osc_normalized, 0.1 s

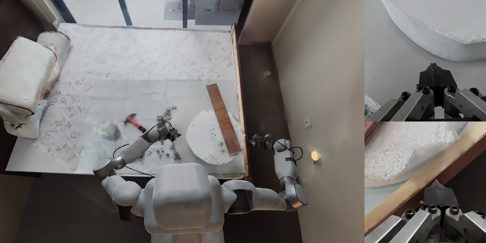R 371 -519 92, 36 34 -87, 70 -71 0, 0. L 448 8 94, 20 -61 -77, -95 -30 -1, 0. Camera 31 -10 1487, 36 0 -93, -5 -100 -2

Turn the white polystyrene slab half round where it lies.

[-0.091, 0.033, -0.008, -0.001, 0.004, 0.000, 1.00, 0.096, -0.025, -0.002, -0.003, 0.003, 0.007, 1.00]
